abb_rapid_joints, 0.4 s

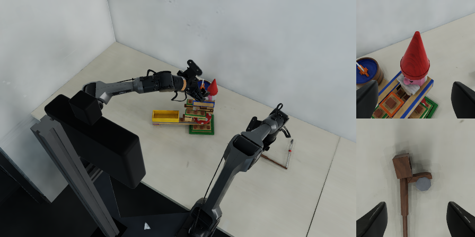R joints -9 123 -97 7 65 -102, 442 -352 80, 9 6 -99, 100 -1 9, 59. L joints -50 107 -105 29 50 -32, 396 -48 313, 73 -28 -63, -43 -90 -9, 71. Camera -346 -411 1176, 51 33 -79, 53 -85 -1
T_ROB_R: MoveAbsJ [-9.5,123.3,-97.5,6.8,64.6,-102.2], vmax, fine, tool0;
T_ROB_R: g_MoveTo 58.8;
T_ROB_L: MoveAbsJ [-49.5,106.5,-105.3,29.3,49.7,-32.3], vmax, fine, tool0;
T_ROB_L: g_MoveTo 71.4;

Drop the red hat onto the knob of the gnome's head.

T_ROB_R: g_MoveTo 57.7;
T_ROB_L: MoveAbsJ [-49.4,109.2,-107.5,30.0,49.5,-32.8], vmax, fine, tool0;
T_ROB_L: g_MoveTo 71.7;
